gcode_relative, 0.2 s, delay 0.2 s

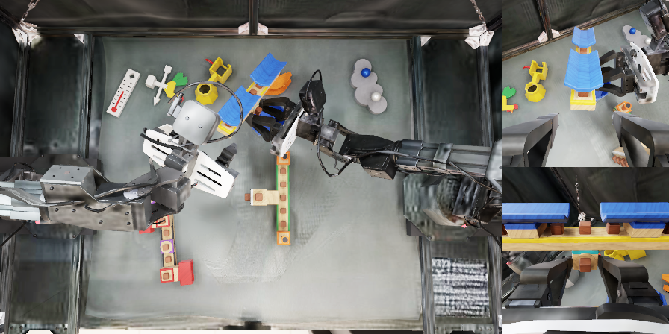R 180 4 163, 41 89 -21, 73 -46 -50, 31. L 98 66 276, 55 -38 -75, -49 -87 8, 55. Camera -8 10 864, 10 -1 -100, 1 -100 1

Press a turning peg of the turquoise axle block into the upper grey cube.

T1 G91 G1 X-3.8 Y-5.7 Z1.4 A-0.2 B-0.1 C0.3 S17.9
T2 G91 G1 X0.4 Y0.1 Z0.2 A-0.1 B0.0 C0.0 S55.7
